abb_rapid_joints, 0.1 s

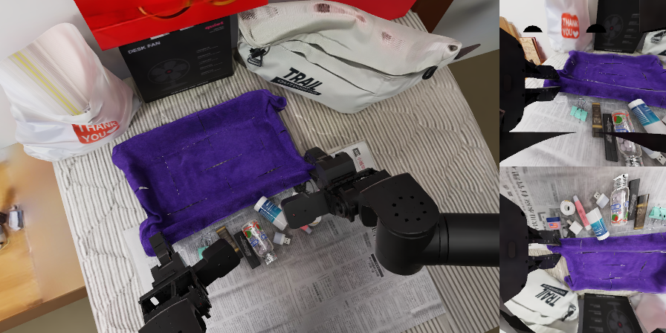R joints -13 -30 64 -102 45 61 38, 393 -125 55, 47 -1 -88, 88 -1 47, 23. L joints 3 40 -51 -112 -43 63 -19, 363 227 58, 64 13 -76, -75 -14 -65, 18. Camera 192 100 961, 27 -11 -96, -39 -92 -1
T_ROB_R: MoveAbsJ [-12.6,-29.9,64.0,-102.4,45.1,61.3,38.4], vmax, fine, tool0;
T_ROB_R: g_MoveTo 23.0;
T_ROB_L: MoveAbsJ [2.9,39.8,-50.9,-111.9,-43.2,62.6,-18.6], vmax, fine, tool0;
T_ROB_L: g_MoveTo 17.8;

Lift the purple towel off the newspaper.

T_ROB_R: MoveAbsJ [-19.7,-32.0,67.4,-109.6,48.7,68.4,53.7], vmax, fine, tool0;
T_ROB_R: g_MoveTo 16.9;
T_ROB_L: MoveAbsJ [-2.8,44.3,-54.6,-121.4,-47.3,70.6,-33.8], vmax, fine, tool0;
T_ROB_L: g_MoveTo 11.4;
